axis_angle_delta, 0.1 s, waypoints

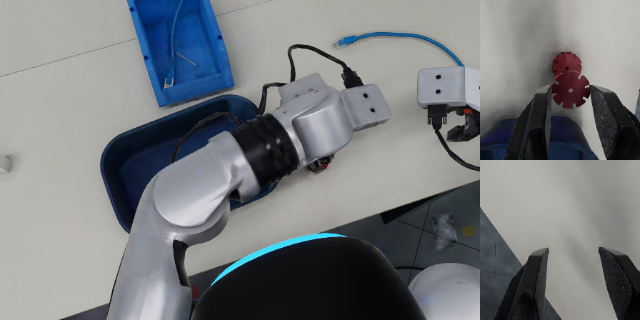R 212 -339 69, 4 9 -99, 89 -45 -1, 41. L 236 -144 78, -1 -24 -97, -100 -1 1, 30. Camera 75 26 693, 28 -10 -96, -32 -95 0

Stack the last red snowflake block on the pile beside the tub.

right position: 0.1 0.0 0.1; rotation: -0.59 0.01 0.80 0.2; gripper: 4.0
left position: 0.0 -0.8 -1.9; rotation: -0.90 0.25 -0.36 0.2; gripper: 2.5
